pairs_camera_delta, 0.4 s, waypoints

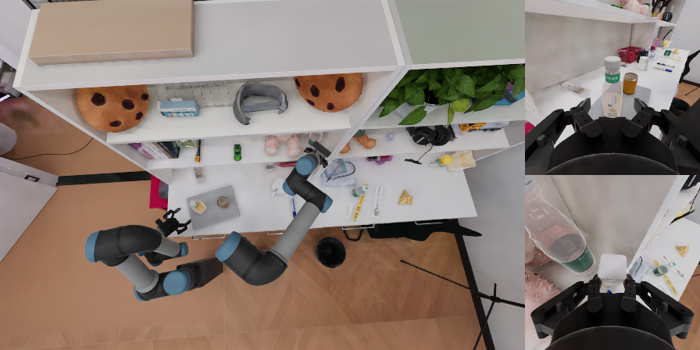R 294 -102 1239, 41 -22 88, 74 65 -18, 41. L -449 230 1384, 64 -52 57, 72 67 -19, 85. Camera 1553, 0 -28 -96

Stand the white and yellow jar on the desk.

R: position x=-1 y=+6 z=-10 rotation rx=+0.0 ry=-0.1 rz=-0.5 grip=-40 | L: position x=+0 y=+0 z=+0 rotation rx=-0.2 ry=+0.2 rz=-0.1 grip=+1
